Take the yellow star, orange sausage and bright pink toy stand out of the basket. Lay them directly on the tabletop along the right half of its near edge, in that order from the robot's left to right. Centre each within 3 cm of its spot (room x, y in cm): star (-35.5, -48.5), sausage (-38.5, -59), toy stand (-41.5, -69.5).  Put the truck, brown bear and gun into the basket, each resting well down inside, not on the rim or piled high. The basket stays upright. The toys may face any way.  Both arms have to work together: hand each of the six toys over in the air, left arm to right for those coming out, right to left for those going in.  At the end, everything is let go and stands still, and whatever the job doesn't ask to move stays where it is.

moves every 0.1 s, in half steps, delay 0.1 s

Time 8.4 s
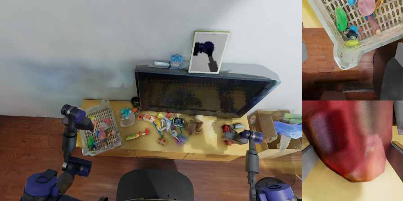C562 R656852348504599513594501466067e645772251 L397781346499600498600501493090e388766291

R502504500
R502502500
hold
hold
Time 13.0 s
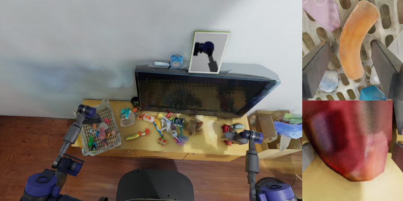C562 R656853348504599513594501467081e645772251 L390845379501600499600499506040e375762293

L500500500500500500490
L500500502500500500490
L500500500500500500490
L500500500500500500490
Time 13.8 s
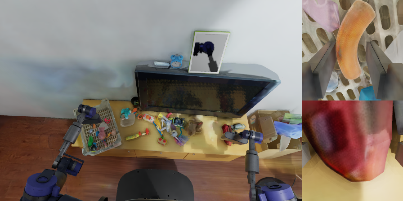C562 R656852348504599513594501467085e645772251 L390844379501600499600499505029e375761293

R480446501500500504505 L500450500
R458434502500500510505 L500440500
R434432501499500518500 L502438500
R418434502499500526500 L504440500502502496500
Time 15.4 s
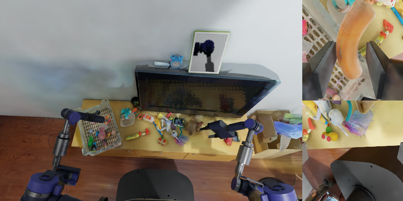C562 R595801349440579508573559465089e624773265 L427797371553582520583455467029e372768277

R410436500499498530500 L587444476517518471500
R410436500497500530500 L587442478517518471500
R410436500497500530500 L587444476515518471500
R410436500499500530500 L587442478517518471500
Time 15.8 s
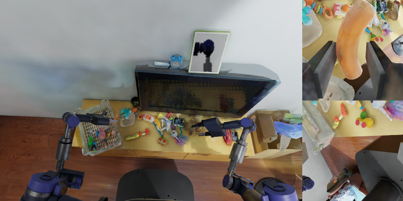C562 R576787349424564507558573464089e612771268 L445785366571567521567444451029e378771273

R410436500499500528500 L587442478517518471500
R410436500497498528500 L587442476515518471500
R410436502497498530500 L587442476515516471500
R410436502497500530500 L587442478517516471500
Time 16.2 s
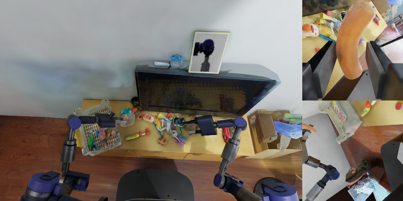C562 R560775349413549506544582464089e601770269 L461774362585550517549439438029e385773271

R410436500497500530500 L585442476517518471500
R410436500499500530500 L585440476517518471500
R412436500499500530500e463492486 L587440478515518471500
R412436498497498530500e473496483 L587440478515518471500
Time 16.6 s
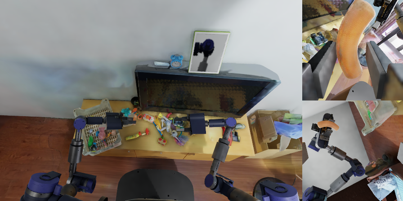C562 R539760349404526506522590463089e587766268 L481760356596527510525440424029e397775270

R414438498497498528500 L585442476517518471500
R414438500497500528500 L583442476515516473500
R426446499499500524500 L571450481513514477500
R438454499499498520500e497504486 L559458483511512479500e523494517
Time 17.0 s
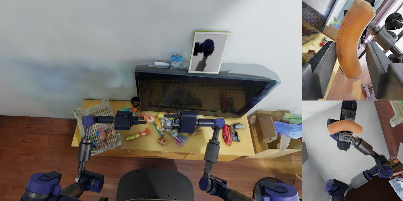C562 R521747349400506505504592461089e579764265 L498748352600507500503447415029e407775272

R466474499498500510500e518512491 L532478491506506490500e503496512
R494496500 L508494498
hold
hold
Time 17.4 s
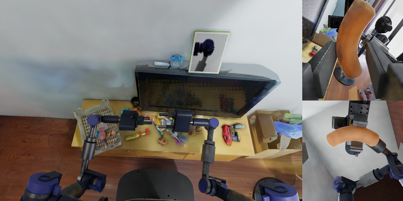C562 R514742349400499504497592461089e578764263 L505744349600500495496450414029e410774273

hold
R472500503498498502500e488494501
R424502507494498502500e468484499
R414502506494498502500e464482498
R454498500e480490497
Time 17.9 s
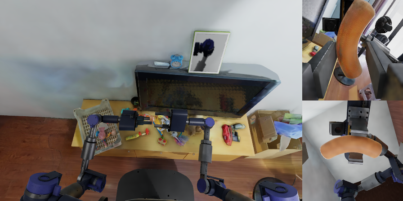C562 R506743350400499504497591458089e576763263 L505744350600500495496450414029e410774273

R490498500
hold
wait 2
R500500500500500500495
R500500500500500500495
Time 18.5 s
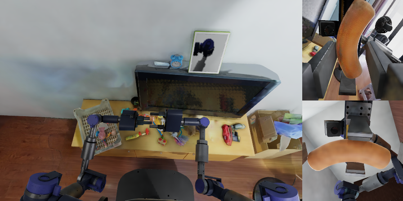C562 R502743350400498503496590457088e573761263 L505744350600500495496450414029e410774273

R500500500500500500490
R500500500500500500490
R500500500500500500490
R500500500500500500490
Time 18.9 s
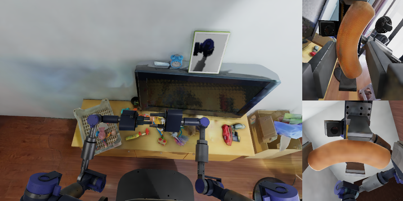C562 R502743350400498503496590457075e573761263 L505744350600500495496450414029e410774273

R500500500500500500490
R500500500500500498490
R500500500500500500490
R500500500500500500495
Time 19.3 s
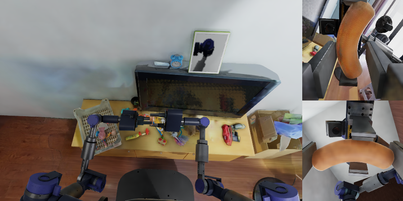C562 R502743350400498504497590457069e573761263 L505744350600500495496450413029e410774273

R500500500500500500495
R500500500500500500495
R500500500500500500505
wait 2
L500500500500500500530
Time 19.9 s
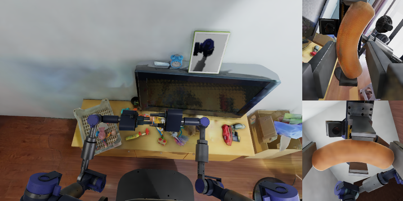C562 R502743350400498504497590457069e573761263 L505744350600500495496450413029e410774273

L500500500500500500530
L500500500500500500515
hold
hold
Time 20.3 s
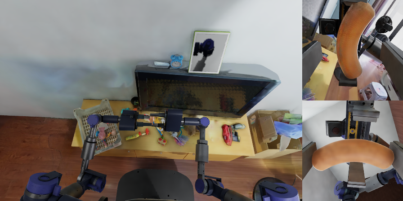C562 R502743350400498504497590457069e573761263 L505744350600500495496450414059e410774273

hold
L488490501
L474482501
L462476502
L458472502
L474482503e474498511
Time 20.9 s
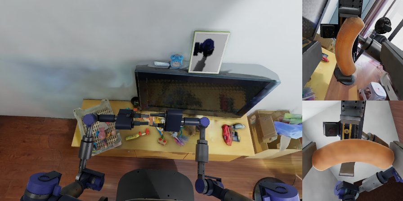C562 R502743350400498504497590457069e573761263 L499740350600500496496450414059e407774274

L492494502e484498507
hold
hold
hold
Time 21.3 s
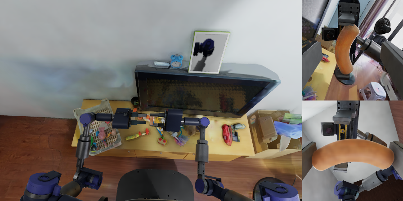C562 R502743350400498504497590457069e573761263 L497738351600500496496450413059e404774275

L500508502498500502500e498500502
L497528512492498508500e496498504
L491554526485494517500e492498508
L482580539479490527500e489496513
L470602549474486535500e485494517
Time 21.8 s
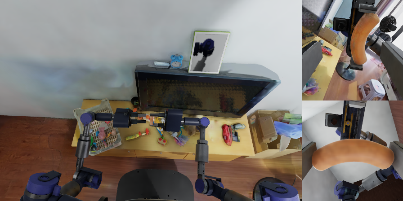C562 R502743350400498504497590457069e573761263 L495746355600508499504443418059e403773276

L457620560468482539500e481492521
L439634567464476546500e479492523
L417642570460470550500e477490525
L395644573460462552500e475490525
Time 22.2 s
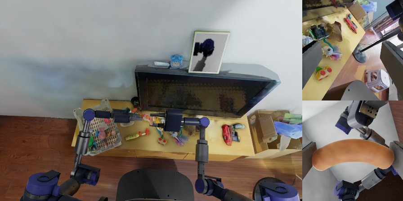C562 R502743350400498504497590457069e573761263 L485773367592539507535429438059e399772281

L373640572460456552500e473488525
L353630569462452554500e473486527
L335616563466448554500e473486527
L322600556470444551500e473486525
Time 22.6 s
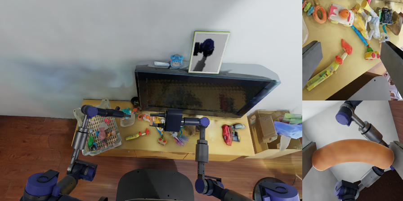C562 R502743350400498504497590457069e573761263 L457802382565574517576439479059e394769286

L316580548474440551500e473486523
L316558542482442549500e475486523
L319540534488444545500e477486521
L329522526490446540500e477486519
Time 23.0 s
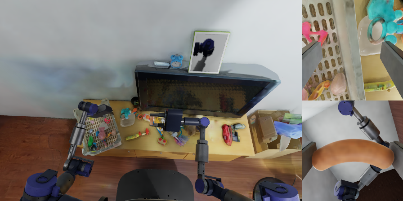C562 R502743350400498504497590457069e573761263 L419819391525595521592470526059e389766291

L347508517494452536500e481486519
L368498514499460532500e483490513
L394494509501466526500e486492511
L424492505501476518500e490492508
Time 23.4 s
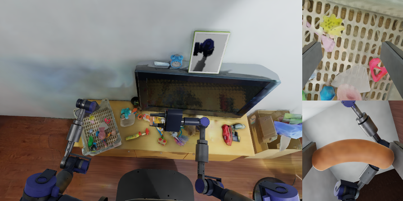C562 R502743350400498504497590457069e573761263 L388821394493598521582494557059e385764294

L458494502500488510500e494494506
L484496501500496504500e496498502
L496498500
hold
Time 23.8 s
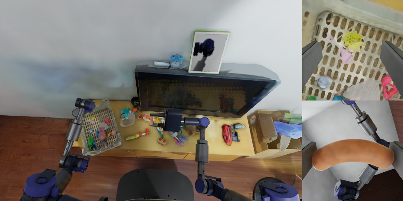C562 R502743350400498504497590457069e573762263 L380820395485597520577499563059e384763295

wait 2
R506520500502500492500e510506500
R522572497507498474500e536518502
R554642496514496449500e572534507
R596704494519494425500e606544507
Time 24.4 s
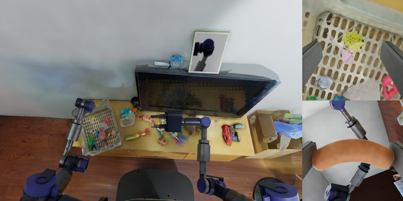C562 R505753350401511503509591461069e579764264 L380820395485597520577499563059e384763295

R650744489520490409500e634546506
R707758483520486399500e654540501
R640652490511490439500e596520500
R664636487507488438500e598512498
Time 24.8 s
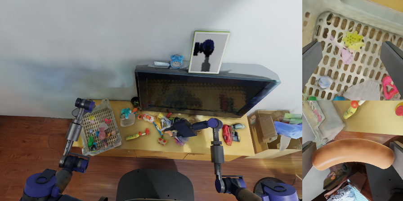C562 R536800348426567501564572475069e605772264 L380820395485597520577499563059e384763295

R747672475510482411500e638510492
R681614484505490440500e598506490
R675582480504488448500e588498488
R723584476505482434500e609492485
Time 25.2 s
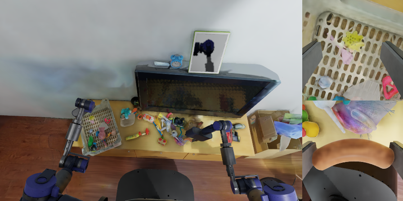C562 R574827344464593500592536487069e626774263 L380820395485597520577499563059e384763295

R723566476503486436500e605488485
R633532482500492462500e562490489
R550510494499496486500e524496497
R510502500
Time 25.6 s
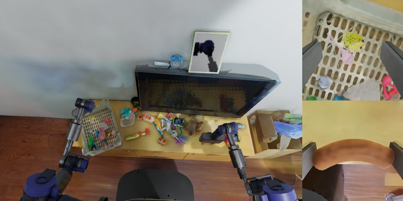C562 R609838340499600500600501494069e642772260 L380820395485597520577499563059e384763295

hold
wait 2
R500530500e496502494
R498584498e489506486
R500596494e487506485
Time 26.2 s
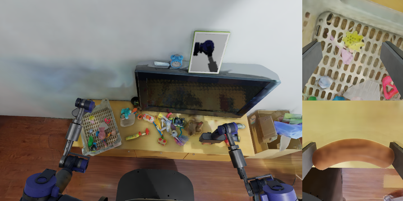C562 R609842341499600501600501495069e642772260 L380820395485597520577499563059e384763295

R500550492e494504492
R500510498
hold
hold
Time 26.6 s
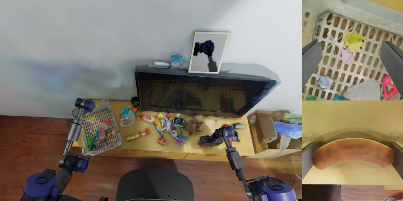C562 R610853338500600499600500496069e641773258 L380820395485597520577499563059e384763295

hold
L500532504e504502498
L500598510e512506493
L500646506500498502500e516508491
L502624494e512506491
L502556494e506502498
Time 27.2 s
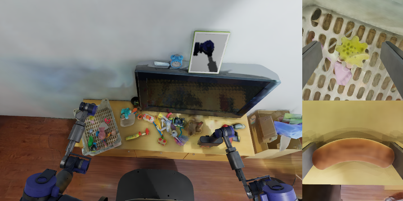C562 R610853338500600499600500496069e641773258 L379840396483597520576500565059e385764294

L500510500
hold
hold
hold
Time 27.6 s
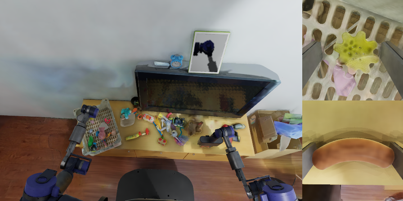C562 R610853338500600499600500496069e641773258 L379844395483597519576501565059e386765293

L500504500
L500508500
L502506500
hold
R500500500500500500514 L500502500498500500495
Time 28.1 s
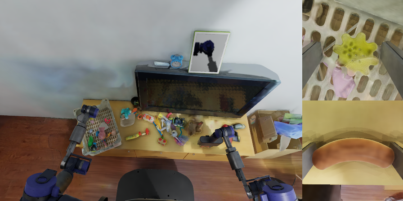C562 R610853338500600499600500496069e641773258 L379844396483596520576500564059e386765293

R500500500500500500514 L500502500498500500495
R500500500500500500505 L500500500500500498490
L500500500500500500490
L500502500500500500490
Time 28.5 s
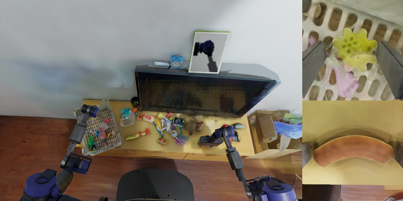C562 R610853338500600499600500496083e641773258 L379844396483597519577501564049e386764294

L500500500500500500490
L500500500500500500490
L500500500500500500490
L500500500500500500495
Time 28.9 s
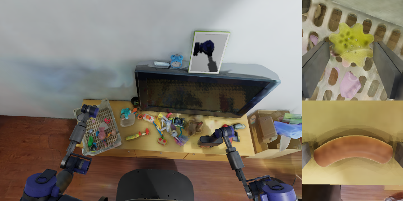C562 R610853338500600499600500496083e641773258 L379844396483597520576500564043e386764294

L500500500500500500495
R500482500 L500478500500500500495
R500464500 L500458500500500500505
R490438500504498502500 L500440500
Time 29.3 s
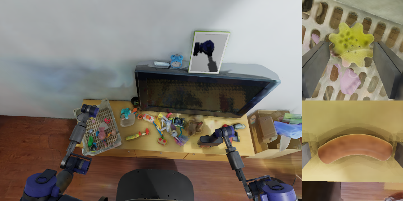C562 R609850338499600499600501496083e641773258 L380842396483597519576501565043e386764294

R480420503506496506500 L502428498500502498500
R456422504515488513495 L516430493501506486500
R438430507523484521495 L530438489503508474500
R426438503523482523494 L547444482503510468500
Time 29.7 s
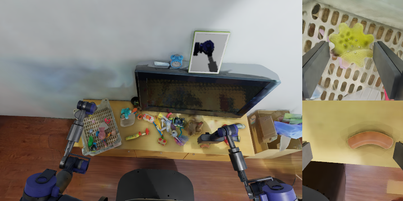C562 R602834340491599508600508502080e642773256 L383828395491598520578494562043e384764293

R420440504523484521495 L559446475503510466500
R414440506523484521500 L573446469502512464500
R414440506523482521500 L581446464502512464500
R416440506525482523500 L584448462502512464500
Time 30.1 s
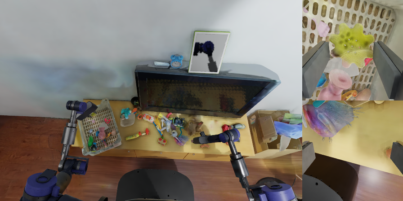C562 R585821341475594523596522517075e642774250 L396816390517596522579473555043e383766290

R416440504525484523500 L585446464502512464500
R416440504523484521500 L583446464503512466500
R414438506523482521500 L585446464503512466500
R414438506523482521500 L585446464502512464500
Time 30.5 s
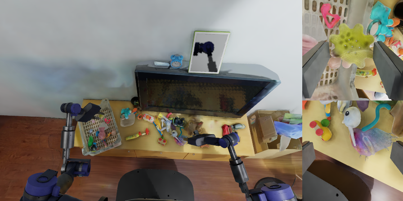C562 R568808343456583535588532534075e640775245 L414804382544588521574452548043e387769286

R414440504523484523500 L583446464502512464500
R416440504523484523500 L583446464502512464500
R416440504523482521500 L585446464504512464500
R414436506523482521500 L585444464504512464500
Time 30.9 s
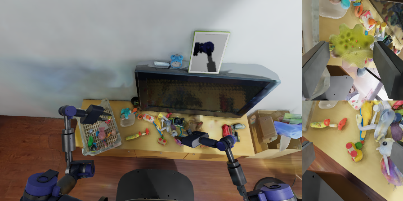C562 R550795344439568541577538551075e638776242 L431793375567572517562433540043e393771283

R414438504523484523500 L584444462502512464500
R416438504523484523500 L582444462502512464500
R416438504523482523500 L583444464502512464500
R414436506523482523500 L585444464502512464500
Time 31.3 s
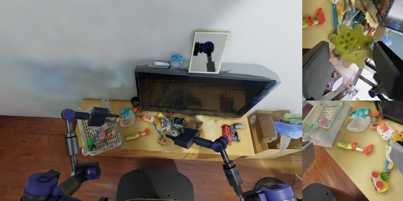C562 R532781345424549543563539568075e634776243 L449781367585551512545417534043e402773280

R414436506523484523500 L584444462502512464500
R414436504523484521500 L582444462502512464500
R416438504521482521500 L583444464502512464500
R416436504523482523500 L583444464503512466500
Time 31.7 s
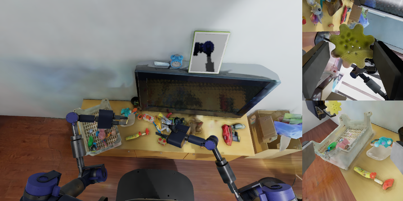C562 R514768346412528539547534581075e628777247 L467769359596527504524407529043e412774276

R416436506523484523500 L583444464503512466500e527502477
R428446503517486519500 L571452469503510470500e513504477
R440454503515488515500 L555464472501508476500
R468474501508494510500 L529480485501504486500
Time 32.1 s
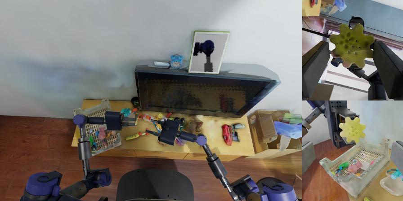C562 R498756347406509532533526591075e620777254 L482758352600504497504403526043e419774272

R490492500 L510496496
Le492502500
Le490502502
hold
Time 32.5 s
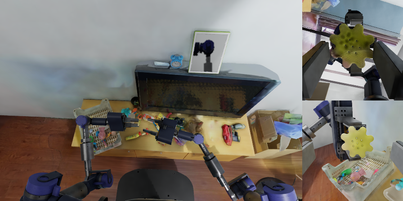C562 R495753347405505530530525592075e617776255 L485756351600499496500403525043e421774270

hold
hold
R480504511e485498513
R441512527e451492530
R429512527e443490533
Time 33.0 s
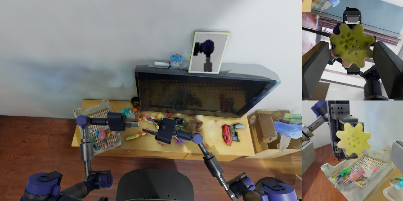C562 R492755349405506530531525592075e616776256 L485756351600499496500403525043e420774270

R461504514e469494519
R490498502
hold
hold
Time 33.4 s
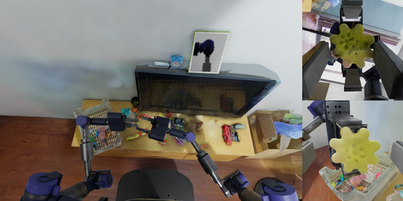C562 R484756351405505530530526592075e609775260 L485756351600499496500403525043e420774270

hold
R500500500500498500495
R500500500500498500495
R500500500500500500490
R500500500500500500490
R500500500500500500490
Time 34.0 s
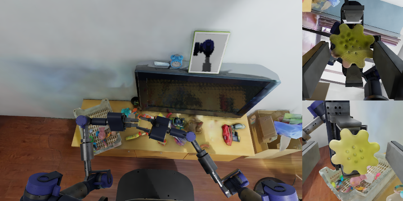C562 R484755351405505530530525592065e609775260 L485756351600499496500403525043e420774270

R500500500500500500490
R500500500500500500490
R500500500500500500490
R500500500500500500490
